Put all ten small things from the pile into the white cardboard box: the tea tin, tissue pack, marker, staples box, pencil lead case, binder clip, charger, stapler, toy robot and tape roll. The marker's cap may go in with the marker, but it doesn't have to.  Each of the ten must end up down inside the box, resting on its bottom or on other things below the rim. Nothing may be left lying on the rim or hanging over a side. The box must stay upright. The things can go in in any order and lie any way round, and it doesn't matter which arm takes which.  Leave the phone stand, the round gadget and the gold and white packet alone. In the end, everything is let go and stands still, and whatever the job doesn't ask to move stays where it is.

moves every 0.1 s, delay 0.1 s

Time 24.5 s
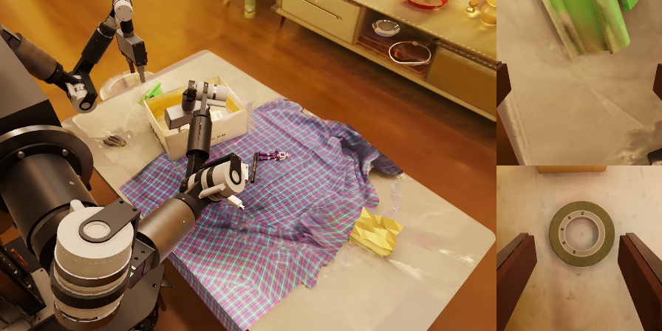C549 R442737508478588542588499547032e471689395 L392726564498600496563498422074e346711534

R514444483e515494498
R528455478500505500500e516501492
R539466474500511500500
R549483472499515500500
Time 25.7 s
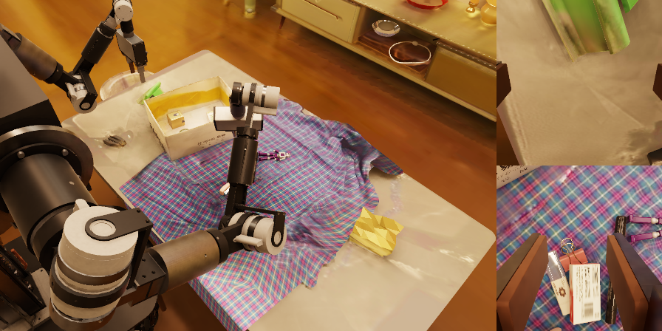C549 R498721474503590544600500494029e493700373 L392726564498600496563498422074e346711534

R528508484499508500500e497510490
R513504493500504500500
R504501498
hold
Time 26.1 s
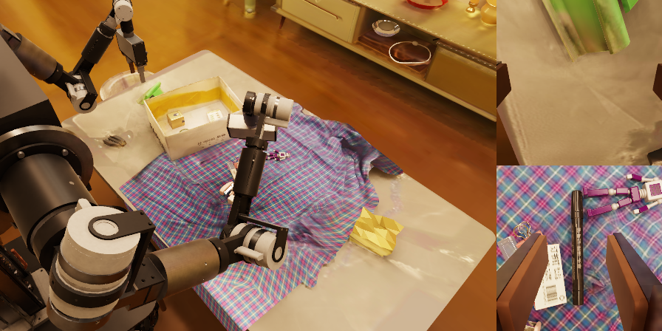C549 R505723470506590543599499487029e494703369 L392726564498600496563498422074e346711534

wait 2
R500511502
R500522504
R500533505
R500540505500499500500
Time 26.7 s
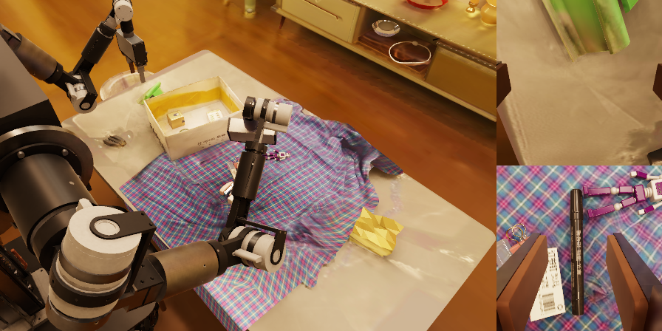C549 R505730472507590544599499486029e492705367 L392726564498600496563498422074e346711534

R500542505
R500541505
R499532504e488509499
R499525504e489506500
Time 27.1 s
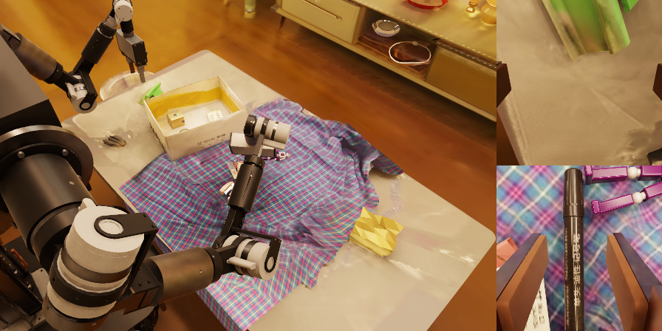C549 R506748475506590544599499487029e488710364 L392726564498600496563498422074e346711534

R500519504
R500515502
R500508501
R500502500
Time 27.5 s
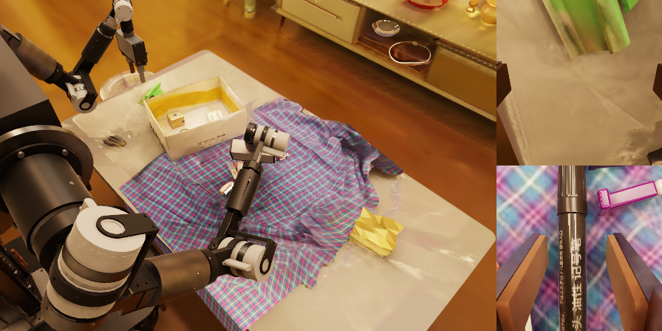C549 R506754476506590544599500487029e485712364 L392726564498600496563498422074e346711534

hold
hold
R500500500500499500471
R500500500500499500471
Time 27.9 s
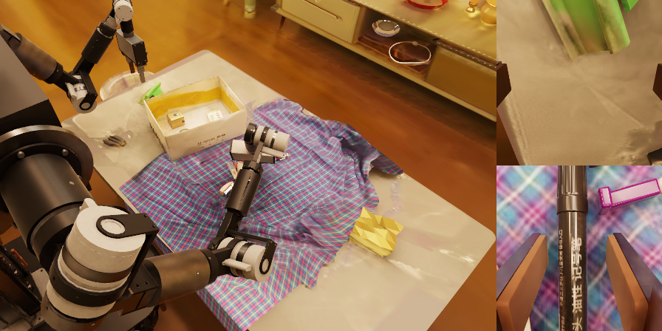C549 R505754476506590544599500488012e485712364 L392726564498600496563498422074e346711534

R500500500500500500489
R500500500500500500489
R500500500500500500489
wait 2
R500488500
R500476500
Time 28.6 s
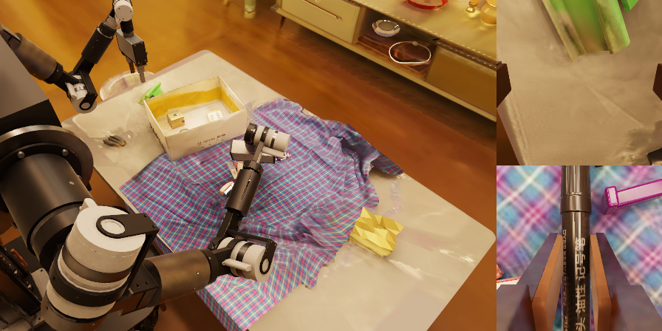C549 R505753476506590543599499488012e486711365 L392726564498600496563498422074e346711534

R500463501501497499490
R500453502502495498490
R501444502503493498490
R501439501503492497490
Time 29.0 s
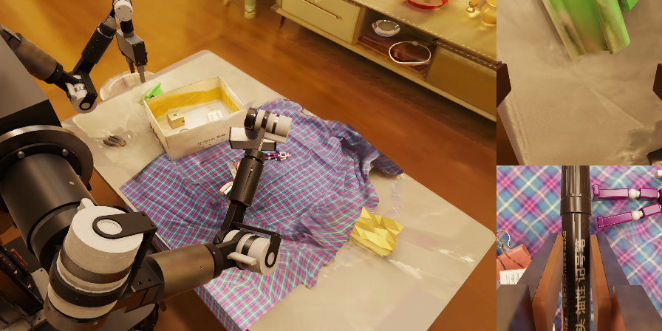C549 R505736476505589545600498493012e490707368 L392726564498600496563498422074e346711534

R497438506504491497490
R492438510504490497490e503478522
R479449521504490496490e491479528
R467459532505490496490
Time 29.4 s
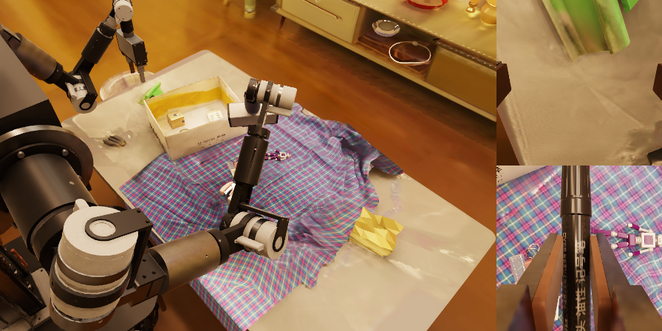C549 R501709481502586551599493509012e492697377 L392726564498600496563498422074e346711534

R459476538504490497490
R455490542504490497490
R454497542503491497490
R454499541503492497490e469488526
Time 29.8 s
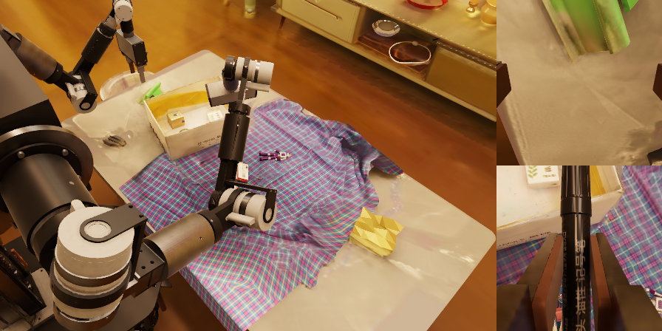C549 R483702498498583556597487522012e484690388 L392726564498600496563498422074e346711534

R453500542503491497490e467487525
R452501542503491497490
R457514540502492497490
R462527536502493498490
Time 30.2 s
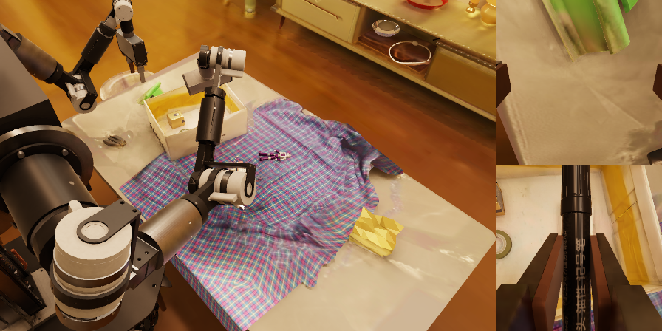C549 R464705516495581559593482533012e472686397 L392726564498600496563498422074e346711534

R476544524501496499490
R489557513
R496562507
R498562505
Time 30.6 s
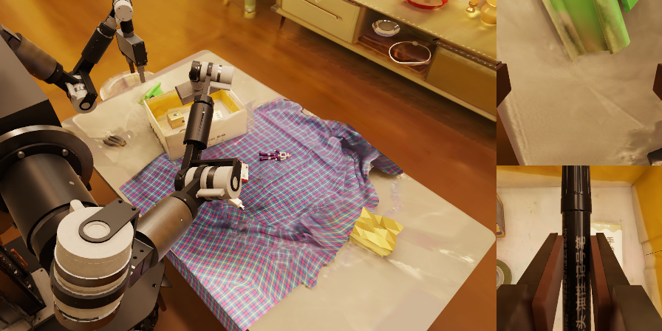C549 R457726524494580560591480536012e464688398 L392726564498600496563498422074e346711534

R498553504
R498543503
R499531502
R499523501
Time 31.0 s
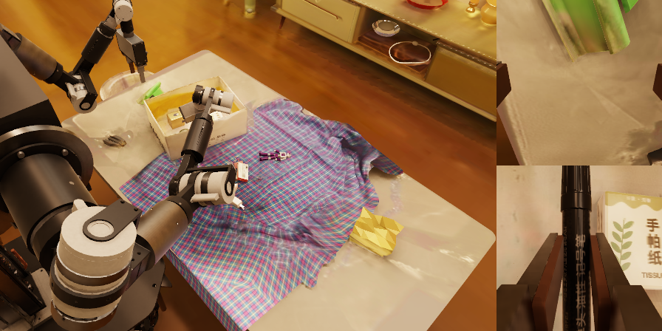C549 R457745526493580560591481536012e461691397 L392726564498600496563498422074e346711534

R500511501500500500514
R501503500500500500512
hold
hold
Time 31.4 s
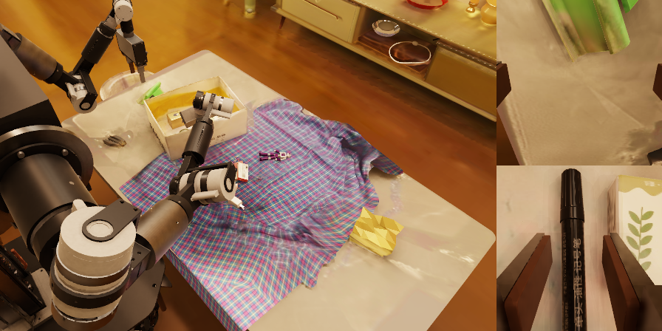C549 R457748526493580560591481536025e462691397 L392726564498600496563498422074e346711534

hold
hold
hold
hold
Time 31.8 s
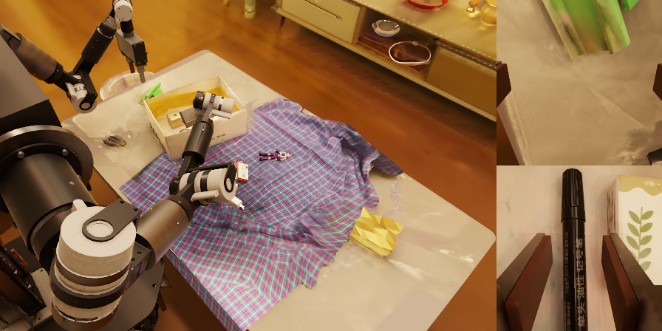C549 R457748526493580560591481536025e462691397 L392726564498600496563498422074e346711534

R500487499
R500474497
R501458496500500500534
R501447495500500500534
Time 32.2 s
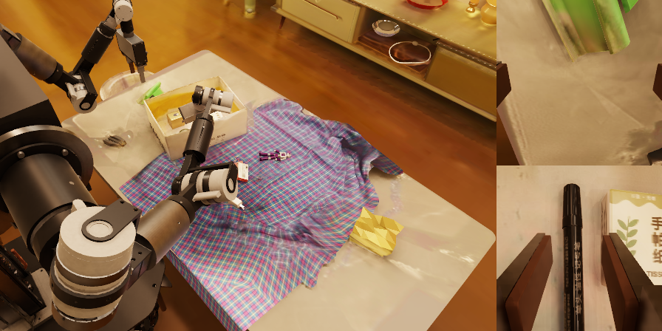C549 R456738525493580559591481537045e465690397 L392726564498600496563498422074e346711534

R506445493501500499514
R510448491
R516463489500510501500
R521475488501519503500
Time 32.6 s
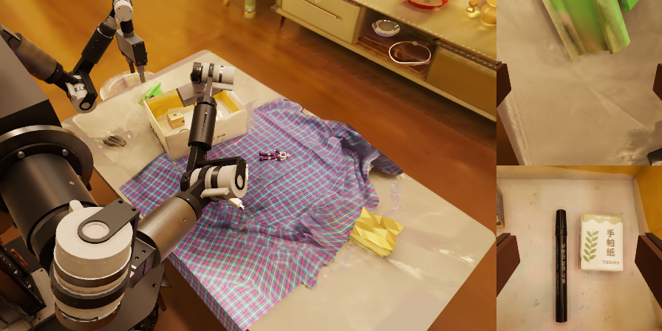C549 R461717521497580559593481531058e470687397 L392726564498600496563498422074e346711534

R525486485501524504500
R530493483500528504500
R532497482500529504500
R532499481500528504500
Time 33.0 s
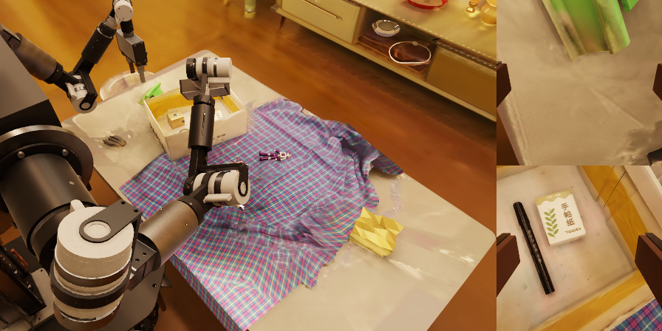C549 R473713513516580557599487491059e471689395 L392726564498600496563498422074e346711534

R532501480500528504500
R533502481501529504500
R533504481501529505500
R533505480500529505500
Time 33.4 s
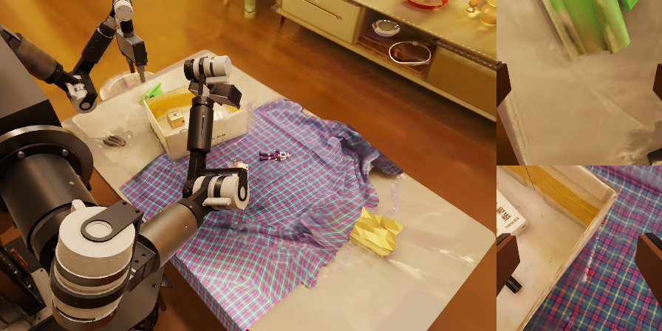C549 R488714505534582547586494449059e470690395 L392726564498600496563498422074e346711534

R534507480500529504500
R534508480500528504500
R534510479500528504500
R535510479500529504500
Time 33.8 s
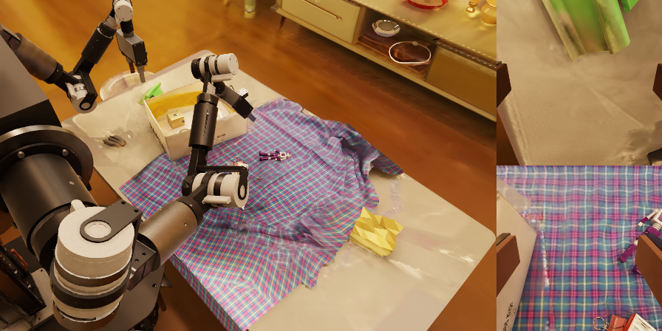C549 R501718497544584531560498420059e470688396 L392726564498600496563498422074e346711534

R534511479500529504500
R533511480500529504500
R529510482500525504500
R525508485500522504500
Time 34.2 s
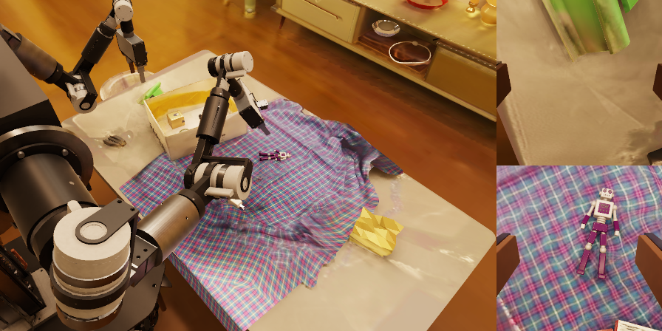C549 R517723487548587509517501401059e472682399 L392726564498600496563498422074e346711534

R514504492500512502500
R503500499
R500500500
hold
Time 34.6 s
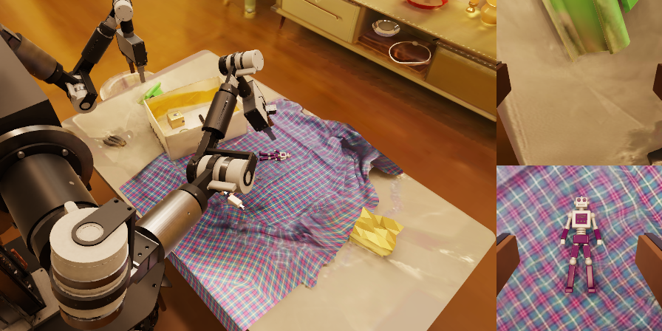C549 R520725485547588504506501400059e473679400 L392726564498600496563498422074e346711534

R501511500
R502521500
R503531499
R504538499
R504539499
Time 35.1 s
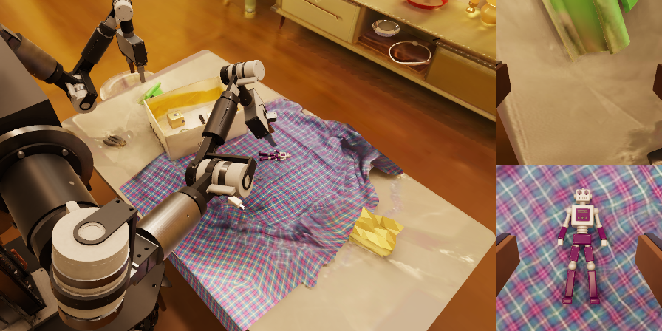C549 R521735485547588504507501400059e473681400 L392726564498600496563498422074e346711534

R504538499
R504530499
R504523499
R504517500
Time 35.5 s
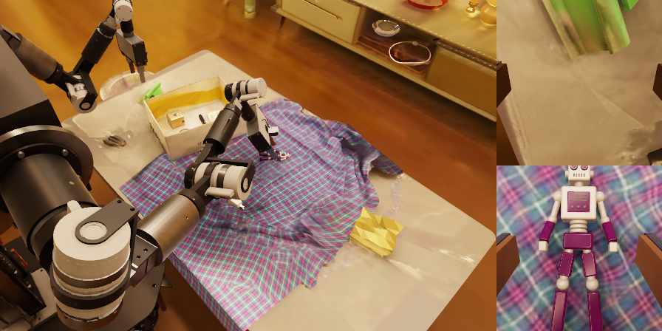C549 R524750485547588504507501400059e472682399 L392726564498600496563498422074e346711534

R503514500
R501507500
hold
hold
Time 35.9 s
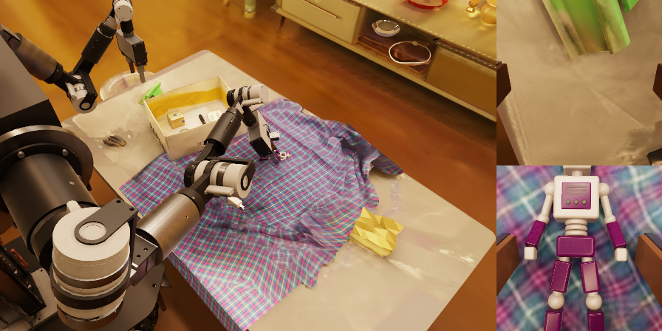C549 R524754485547588504507501400059e472682399 L392726564498600496563498422074e346711534

hold
hold
R500500500500501500460
R500500500500501500460
R500499500500500500460
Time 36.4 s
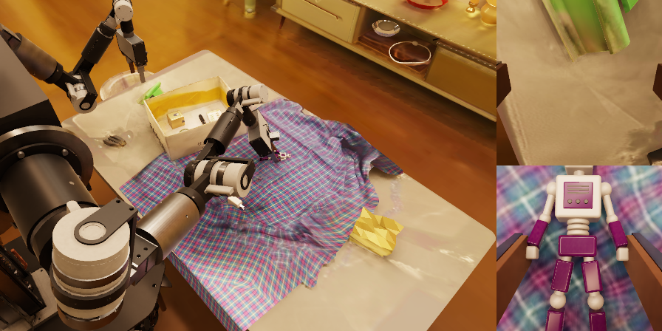C549 R524754485547588503506501400047e472681400 L392726564498600496563498422074e346711534

R500500500500500500460
R501500500500500500460
hold
hold
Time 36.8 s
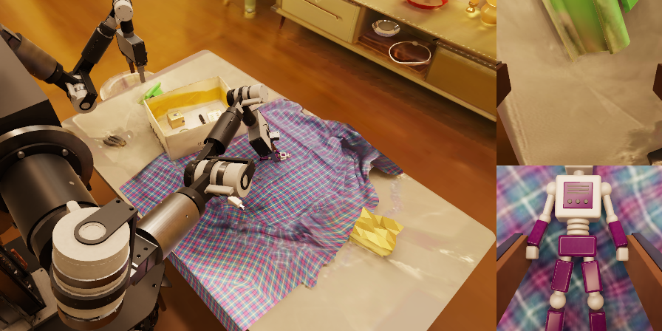C549 R524754485547588504506501400046e472682399 L392726564498600496563498422074e346711534

hold
R499488500
R499476501
R494466505500488498490
R488458509500476496490
R485457509500473496490
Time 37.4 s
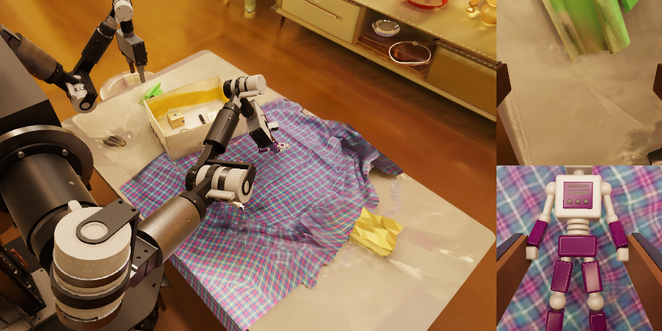C549 R521739487548587512524500403046e473686396 L392726564498600496563498422074e346711534

R485456510499472496490
R483459512499471496490
R481463513499471496490
R477470515499472496490
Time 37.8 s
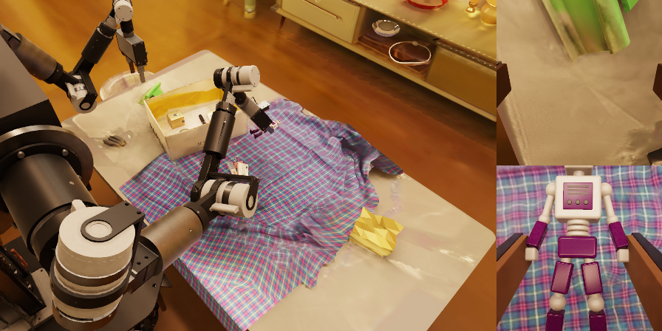C549 R515723491544585529559496419046e476691392 L392726564498600496563498422074e346711534

R473474517500472496490
R468480520500471496490
R465485522499471496490
R461491524499471496490
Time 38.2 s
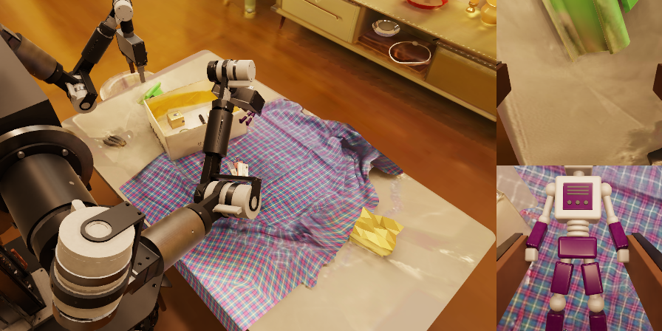C549 R502713499533583545588491453046e477691391 L392726564498600496563498422074e346711534

R458496526499472496490
R456499527499472496490
R456499527499471496490
R459503524499471496490
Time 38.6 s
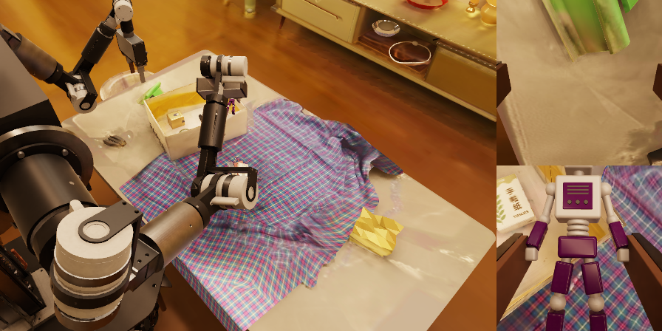C549 R483712511515582555599485495046e475688395 L392726564498600496563498422074e346711534

R462506523499472496490
R470517520499479497490
R476527517500485498490
R485544512500493499490
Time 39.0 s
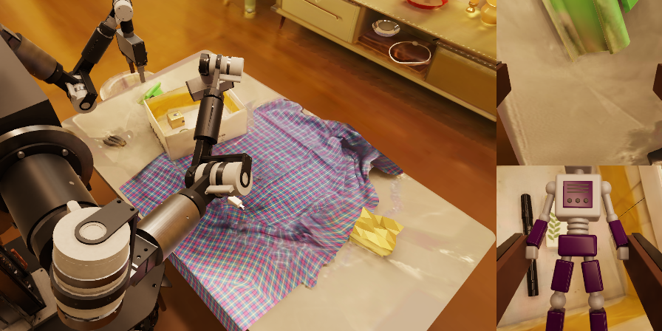C549 R469717521499582557593480531046e472684398 L392726564498600496563498422074e346711534

R493556508
R497552505
R499543503
R499531502
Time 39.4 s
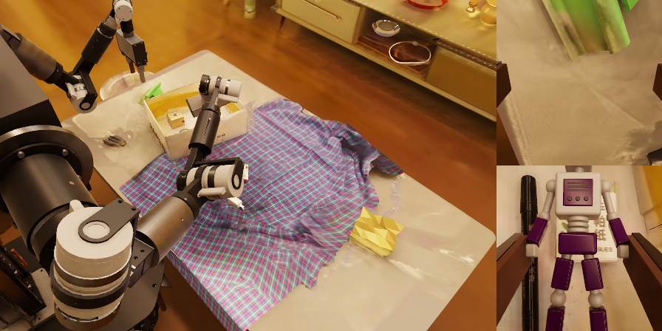C549 R466737524498582557592479534046e466687398 L392726564498600496563498422074e346711534

R499523501
R499512501499499500514
R499504500499500500512
R500499500500500500508
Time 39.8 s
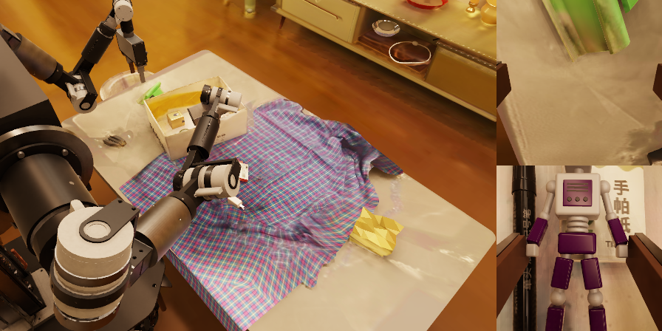C549 R465746525497583556592480535061e464688398 L392726564498600496563498422074e346711534

hold
hold
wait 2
R500487499
R500474497
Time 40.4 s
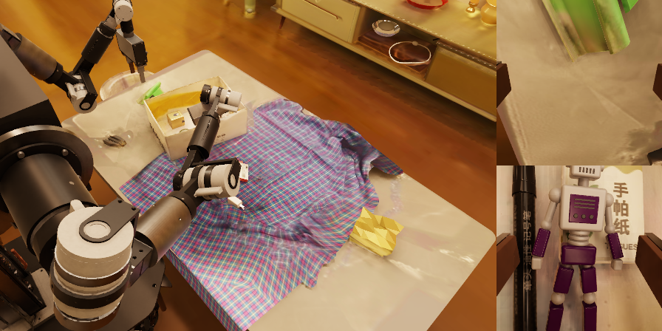C549 R465743525497583556591480535059e465687399 L392726564498600496563498422074e346711534

R502457496501500500490
R502445494501500500490
R510447481499502502500
R517453468498504504500
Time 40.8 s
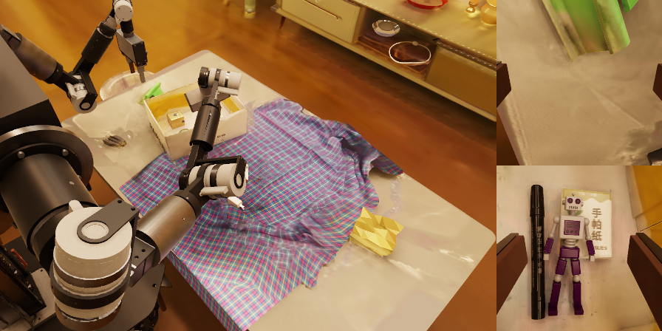C549 R467723520496583555592481534050e471687396 L392726564498600496563498422074e346711534

R525472456497506507500
R530490447496508509500
R532502445495509510500
R532506445495508510500
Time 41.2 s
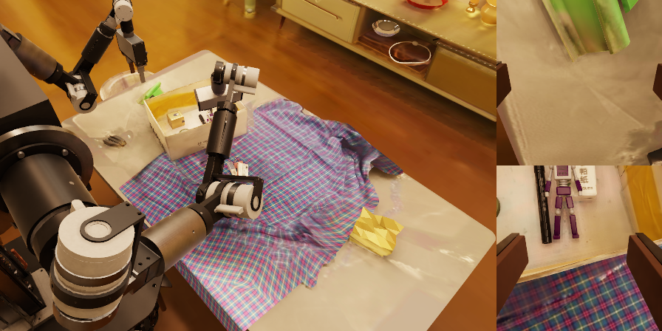C549 R476716501492586551596493527050e480692389 L392726564498600496563498422074e346711534

R532510445495508510500
R532513445495508510500e511525467
R530516448496507509500e508524468
R527518451496507508500
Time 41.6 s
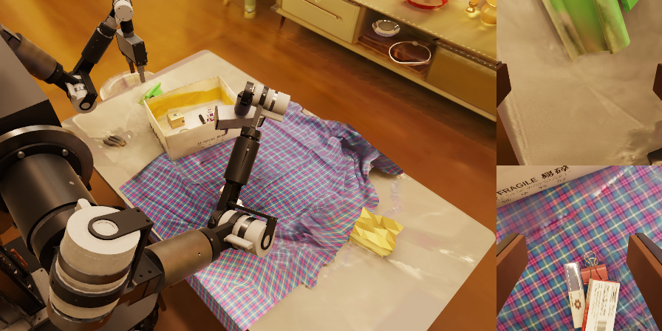C549 R491721475484588545598511514050e487703374 L392726564498600496563498422074e346711534

R522515461496506506500
R517511471497504505500
R508506485499502503500
R502502496
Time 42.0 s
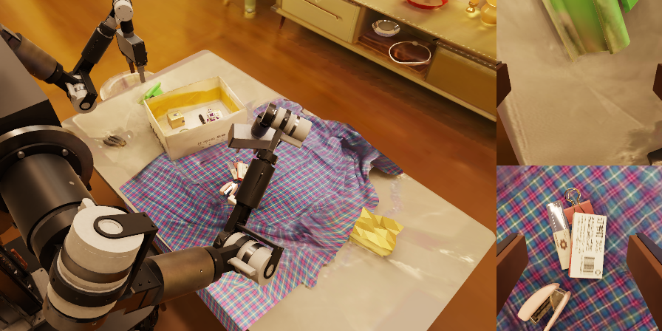C549 R498726462480588543598518508050e489708366 L392726564498600496563498422074e346711534

hold
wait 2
R499513500
R497527500500499500500
R495538499
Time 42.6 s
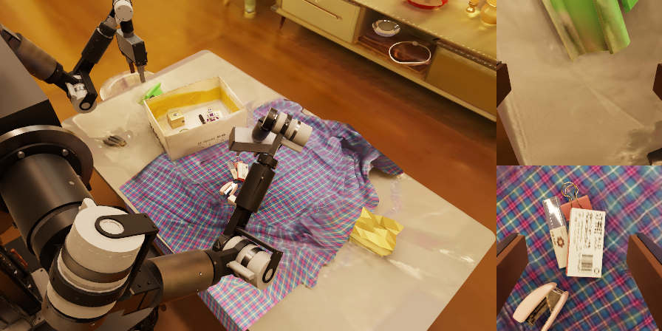C549 R497731462480588543598518508050e488711363 L392726564498600496563498422074e346711534

R495544499500498500500
R495540501
R496533503
R497524504
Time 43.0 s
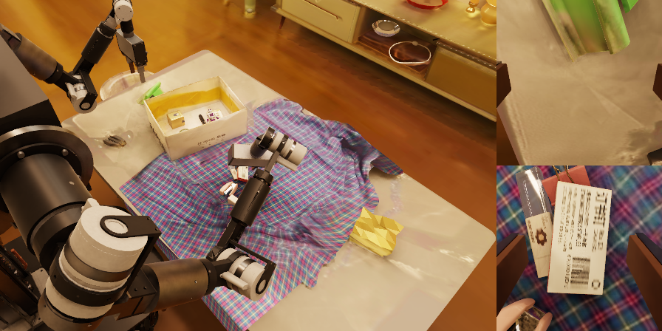C549 R496748463479588543598518510050e484715359 L392726564498600496563498422074e346711534

R497518503
R498509501
R499503500
hold
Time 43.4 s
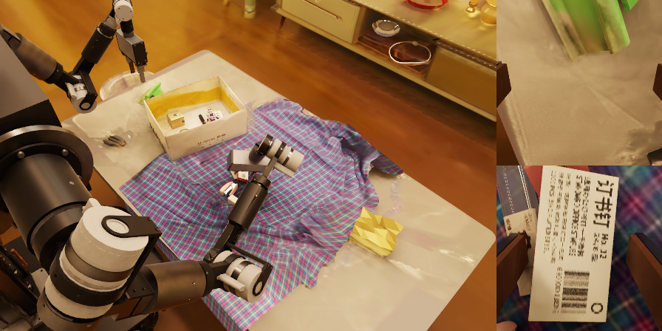C549 R495752464479588543598518510050e482716359 L392726564498600496563498422074e346711534

hold
R500500500500500500460
R500500500500500500460
R500500500500500500466
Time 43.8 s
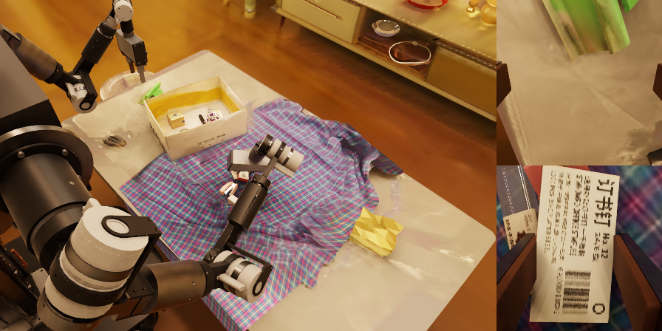C549 R495752464479588543598518510034e482716359 L392726564498600496563498422074e346711534

R500500500500500500466
R500500500500500500467
hold
R500488500
R499476501
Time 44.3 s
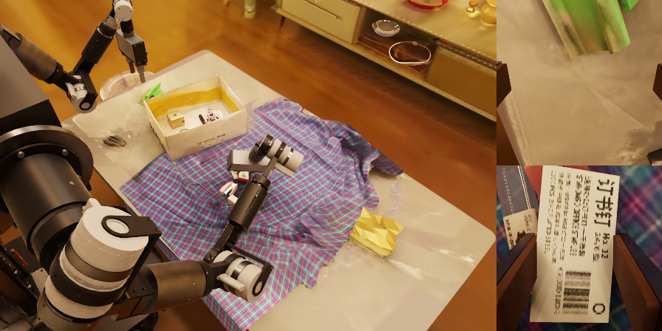C549 R495751464479588543598519510034e483715360 L392726564498600496563498422074e346711534

R494464506501497498490
R488457510501494497490
R483450515502492496490
R480445518502491495490
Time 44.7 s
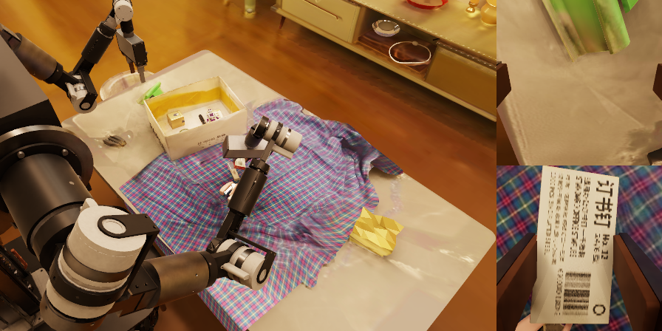C549 R491736467479588542597515516034e485711366 L392726564498600496563498422074e346711534

R472451524502490495490
R465457529503490495490
R458471533503490495490
R454483536502490495490
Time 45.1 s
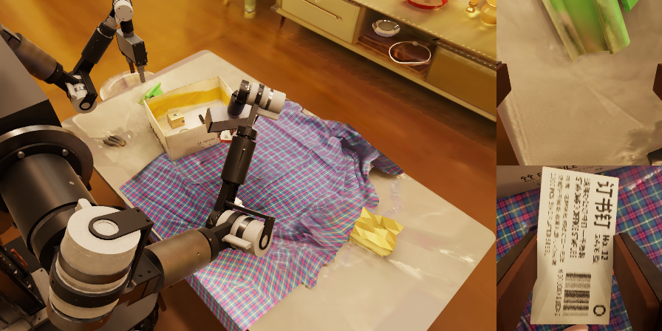C549 R478717477479588542595508531034e484701379 L392726564498600496563498422074e346711534

R451492537502491495490
R450497538502491495490
R450501537501491495490
R451504537502491495490
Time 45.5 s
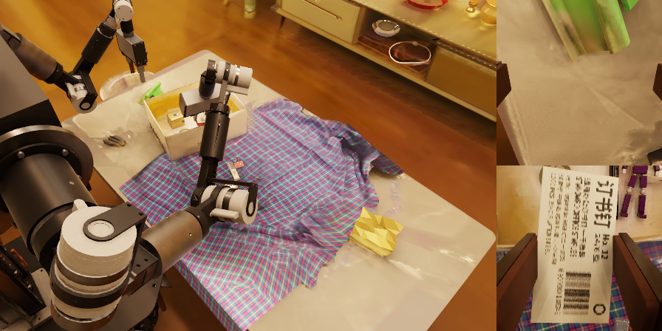C549 R457714494480589542590500544034e474693391 L392726564498600496563498422074e346711534

R459521533502492496490
R467538528501495498490
R480550518
R490557511
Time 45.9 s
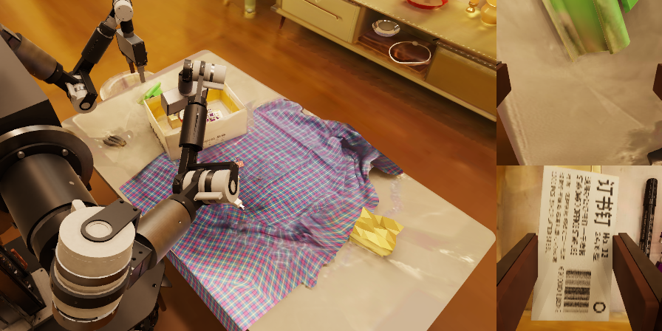C549 R441728508481588542585494552034e463690397 L392726564498600496563498422074e346711534

R495551507
R496541505
R497530504
R499522502
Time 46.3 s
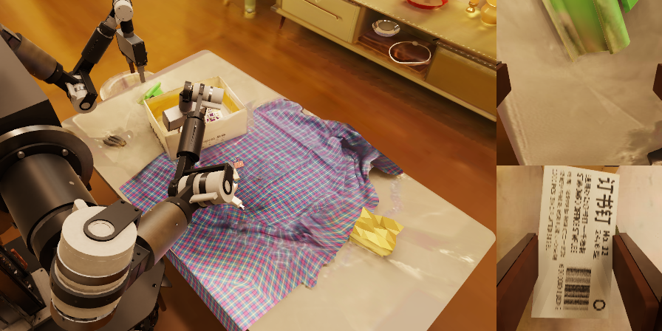C549 R439747511480589542585494552034e461692396 L392726564498600496563498422074e346711534

R500511501499500500514
R500502500499500500512e504497502
R501500500500500499508
hold
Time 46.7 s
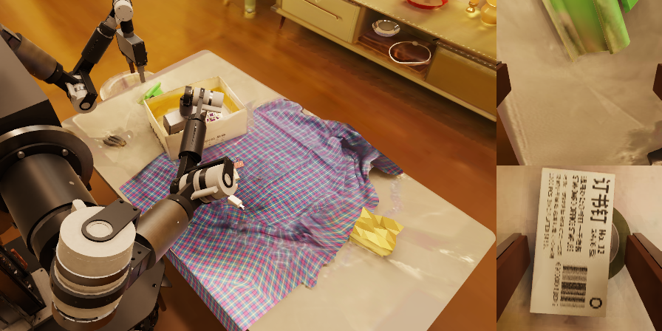C549 R439749511481589541585494552047e463691397 L392726564498600496563498422074e346711534

hold
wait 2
R501487498
R502473496
R504457494500500500487
